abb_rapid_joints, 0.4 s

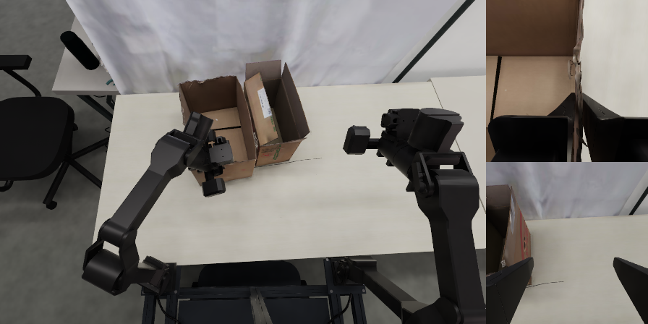R joints -1 72 82 -49 0 1, 354 -302 327, 78 -1 -62, -3 -100 -2, 86. L joints -24 96 86 -61 18 53, 316 94 174, 14 -40 -90, -98 -18 -7, 3. Camera 78 31 848, 35 -1 -94, -2 -100 0
T_ROB_R: MoveAbsJ [-0.9,71.7,82.3,-49.1,-0.2,1.1], vmax, fine, tool0;
T_ROB_R: g_MoveTo 86.0;
T_ROB_L: MoveAbsJ [-24.4,96.0,85.6,-61.4,18.2,53.2], vmax, fine, tool0;
T_ROB_L: g_MoveTo 2.6;

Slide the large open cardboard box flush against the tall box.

T_ROB_L: MoveAbsJ [-24.0,97.9,87.6,-61.9,18.4,54.2], vmax, fine, tool0;
T_ROB_L: g_MoveTo 0.0;
